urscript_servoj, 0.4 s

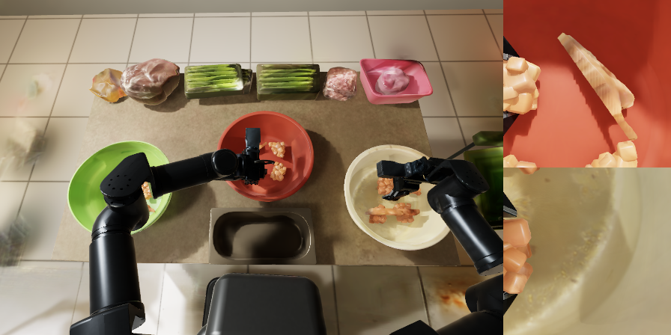R joints -49 -64 64 -77 -2 7 71, 461 -426 17, 1 22 -97, 100 -2 0, 65. L joints -75 24 -97 -82 145 23 67, 487 42 19, 22 0 -97, 2 -100 0, 43. Camera 147 7 947, 37 4 -93, 6 -100 -2
servoj([-0.8551, -1.1257, 1.1158, -1.3493, -0.0388, 0.1174, 1.2404]) # right
rq_move(99) # right
servoj([-1.3104, 0.4267, -1.6929, -1.4246, 2.5374, 0.4067, 1.1621]) # left
rq_move(152) # left

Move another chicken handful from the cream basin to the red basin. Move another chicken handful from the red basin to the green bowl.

servoj([-0.8634, -1.1388, 1.1102, -1.3739, -0.0429, 0.1319, 1.2544]) # right
rq_move(118) # right
servoj([-1.3210, 0.4312, -1.6851, -1.4379, 2.5519, 0.4077, 1.1805]) # left
rq_move(170) # left
